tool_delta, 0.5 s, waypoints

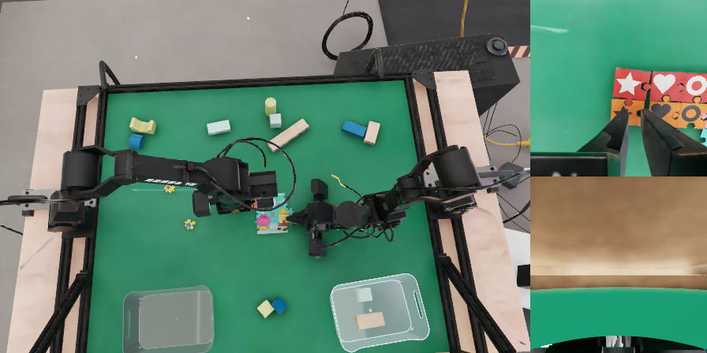R 52 961 182, -90 43 6, -7 0 -100, 0. L -87 952 213, 0 100 0, 99 0 12, 8. Camera 971, -1 96 29, 100 1 0

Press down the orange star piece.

R507499499500503499500 L500499489500500500529
